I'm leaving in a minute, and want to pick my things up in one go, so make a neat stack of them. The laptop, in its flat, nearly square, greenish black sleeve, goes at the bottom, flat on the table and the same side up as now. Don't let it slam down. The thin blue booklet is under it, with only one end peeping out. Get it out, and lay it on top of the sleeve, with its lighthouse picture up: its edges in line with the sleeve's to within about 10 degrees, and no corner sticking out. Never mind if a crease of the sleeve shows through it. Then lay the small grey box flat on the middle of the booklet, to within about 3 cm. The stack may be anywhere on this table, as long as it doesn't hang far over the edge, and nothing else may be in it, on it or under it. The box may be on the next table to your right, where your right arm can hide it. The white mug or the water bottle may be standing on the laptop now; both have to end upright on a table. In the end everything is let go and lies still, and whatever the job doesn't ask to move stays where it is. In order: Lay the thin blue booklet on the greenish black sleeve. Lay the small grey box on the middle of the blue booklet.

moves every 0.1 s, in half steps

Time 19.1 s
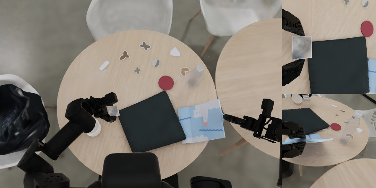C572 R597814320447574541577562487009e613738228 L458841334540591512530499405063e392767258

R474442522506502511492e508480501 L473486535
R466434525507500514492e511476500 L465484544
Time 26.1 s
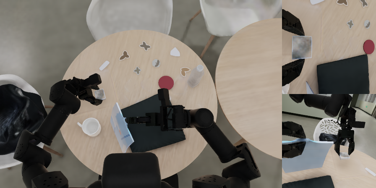C572 R478786311417555508555581518009e589763253 L440835356540591512530500404063e391760269

R552520531504488491492
R561524531504496491492
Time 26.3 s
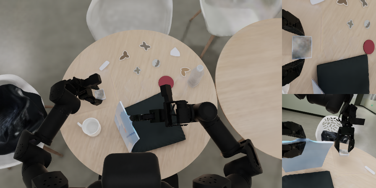C572 R484788313418557506557579521009e590760256 L440835356540591512530500404063e391760269

R562528527504500491492
R565530526502500490492
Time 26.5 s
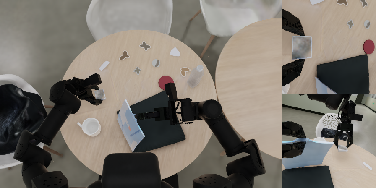C572 R488790315419559506558578523009e592759256 L440835356540591512530500404063e391760269

R565534526502500490492
R562532527504502491492
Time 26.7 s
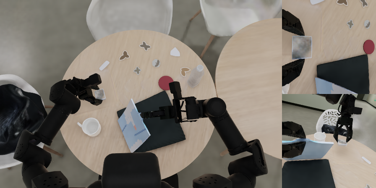C572 R496794318422562507562575524009e593757256 L440835356540591512530500404063e391760269

R563532525504502491492
R562534522502500490492
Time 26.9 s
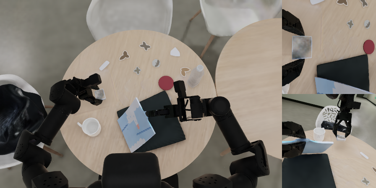C572 R502798321424565508564573525009e594756256 L440835356540591512530500404063e391760269

R562536522502500490492
R559534525504502491492
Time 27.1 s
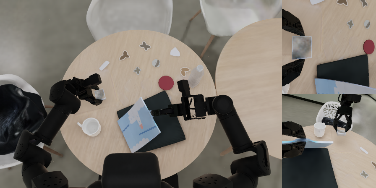C572 R508802323427567508567570525009e595755257 L440835356540591512530500404063e391760269

R559536525504502491492
R557540520504500491492e518476503
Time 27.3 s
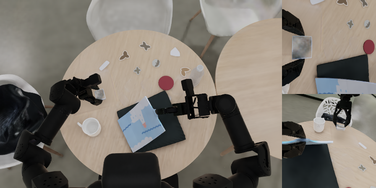C572 R514805325428569510569568526009e596754257 L440835356540591512530500404063e391760269

R555544520504500489492e523472503
R555550518503500486492
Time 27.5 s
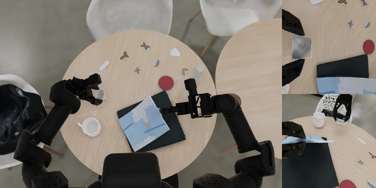C572 R519810328431572511572564528009e598751257 L440835356540591512530500404063e391760269

R548552515503500488492
R542556513502500490492
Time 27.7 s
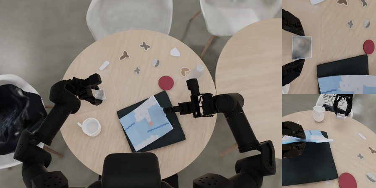C572 R524815329434574512574561529009e598751257 L440835356540591512530500404063e391760269

R541560512502500490492
R537562510502502490492e506490502
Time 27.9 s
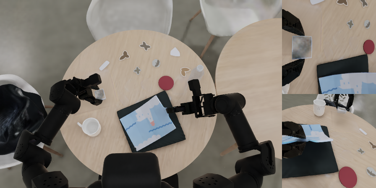C572 R528821331437576513576558529009e598751257 L440835356540591512530500404063e391760269

R533562509502500490492e506492502
R536568506503500488492
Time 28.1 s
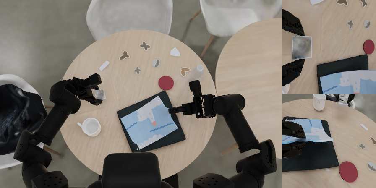C572 R532827333440578514578555530009e598750258 L440835356540591512530500404063e391760269

R530568505503500488492
R521570502502500490492
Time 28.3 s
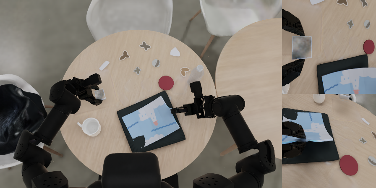C572 R535834334443581516581551530009e598751258 L440835356540591512530500404063e391760269

R513568499501500492492
R506544496
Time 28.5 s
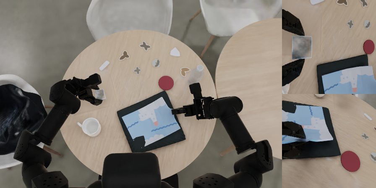C572 R537839335445582517582549531009e597752258 L440835356540591512530500404063e391760269

R502538494500498496492
R503542497500498494492
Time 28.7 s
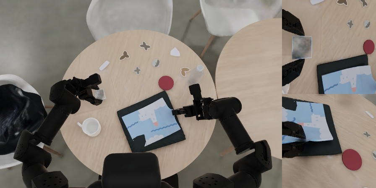C572 R538843335447583517583547531009e596753258 L440835356540591512530500404063e391760269

R500540496500500494492
R498530495
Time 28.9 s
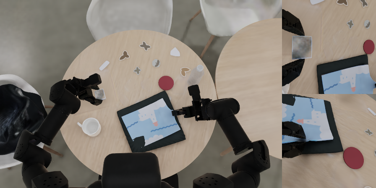C572 R538846335448584518584545531009e595754258 L440835356540591512530500404063e391760269

R500526496
R500524494499500497492
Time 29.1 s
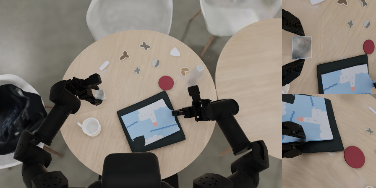C572 R539848335448584518584545531009e594754258 L440835356540591512530500404063e391760269

R498522495
R498520495
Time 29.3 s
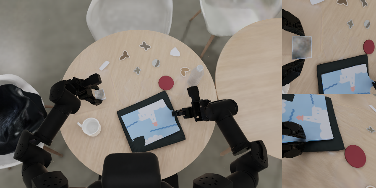C572 R539850335449584518584544531009e594755258 L440835356540591512530500404063e391760269

R500520496499500497492
R500520496
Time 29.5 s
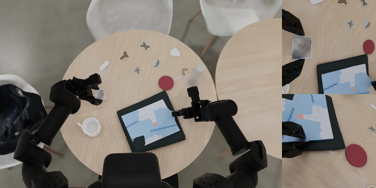C572 R539851335450585518585543531009e593755259 L440835356540591512530500404063e391760269

R499518497501498498492
R499510497
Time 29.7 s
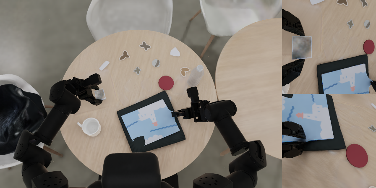C572 R539852335450585518584543532009e593756259 L440835356540591512530500404063e391760269

R500506496
R500504496
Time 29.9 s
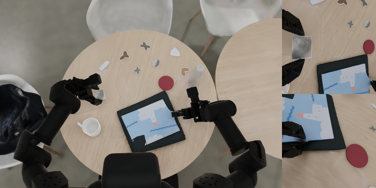C572 R539853335450585518584543532009e593756259 L440835356540591512530500404063e391760269

R500504496
R500504496
R500504496
R500504496
R500504496
hold
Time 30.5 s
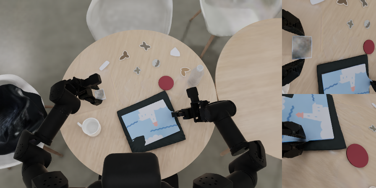C572 R539853335450585518585543532009e593756259 L440835356540591512530500404063e391760269

hold
hold
hold
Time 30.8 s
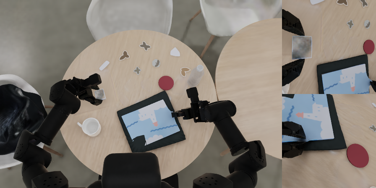C572 R539853334450585518585543532009e593756258 L440835356540591512530500404063e391760269

R500500500500500500528 L519504490
R500500500500500500528 L538508481
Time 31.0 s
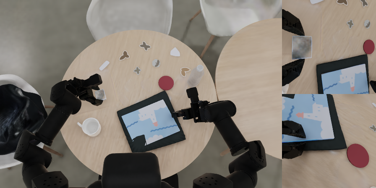C572 R539853334450585518585543532019e593756258 L442835355540591512530500405063e392761268

R499500502500500500523 L557510471500498500490
R499500502500500500509 L563512467
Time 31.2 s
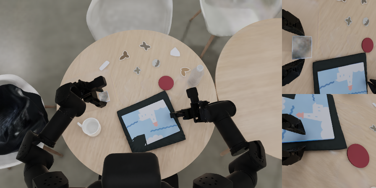C572 R539853334450585518585543532034e593756258 L447836352540591513531500405063e393763267

R509478506 L567512466500498500490
R520458510 L565512468
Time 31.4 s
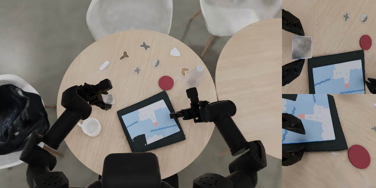C572 R538853333450585517584543532035e593756258 L452837350540591513532500405063e395764266

R538442517 L559510470
R550438515 L552510471500498500490
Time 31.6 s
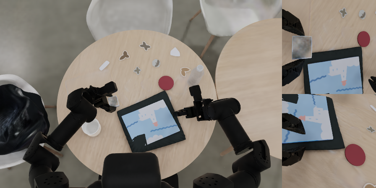C572 R542846335450585517584543532035e596752258 L459838347540591514533500405063e398767266

R547446512 L541508478
R553454508 L541508478
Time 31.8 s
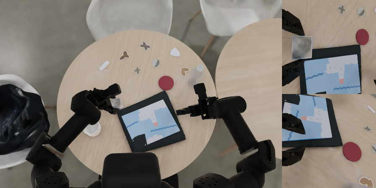C572 R547841335450585517584543532035e599749258 L463839344539591514533500406063e400768265

R561458503 L540508479
R568460501 L541506478500498500490
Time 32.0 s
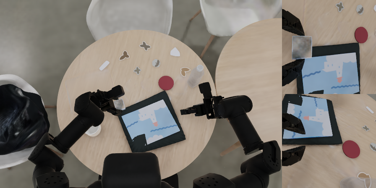C572 R553837335450585517584543532035e602746257 L467840343539591514534500406063e402769265

R570462502 L544508476
R571462500 L546508475
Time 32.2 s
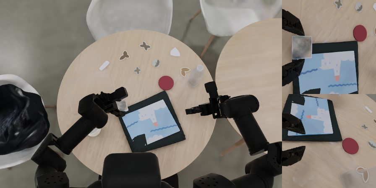C572 R559834334450585517584544532035e604743255 L471840340539591515535500406063e404771264

R566466501 L542508476
R558470499 L547508473501498498490
